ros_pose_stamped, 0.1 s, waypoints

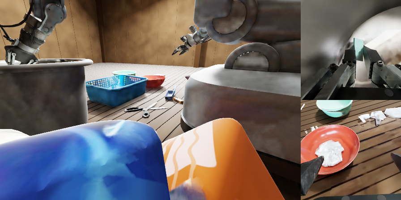R 382 -437 292, 80 -15 -58, -19 -98 -1, 101. L 570 568 231, 38 48 -79, 12 -87 -48, 13. Camera -153 670 330, 55 -76 -35, -81 -59 0
right_pose: {position: {x: 0.3823, y: -0.4374, z: 0.2924}, orientation: {x: 0.885, y: -0.085, z: 0.455, w: 0.039}}
right_gripper: {position: 0.1014}
left_pose: {position: {x: 0.5697, y: 0.5681, z: 0.2308}, orientation: {x: -0.946, y: -0.008, z: -0.201, w: 0.253}}
left_gripper: {position: 0.0131}

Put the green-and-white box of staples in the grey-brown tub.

right_pose: {position: {x: 0.3830, y: -0.4380, z: 0.2919}, orientation: {x: 0.885, y: -0.086, z: 0.455, w: 0.040}}
left_pose: {position: {x: 0.5708, y: 0.5662, z: 0.2256}, orientation: {x: -0.947, y: -0.009, z: -0.201, w: 0.251}}
left_gripper: {position: 0.0098}
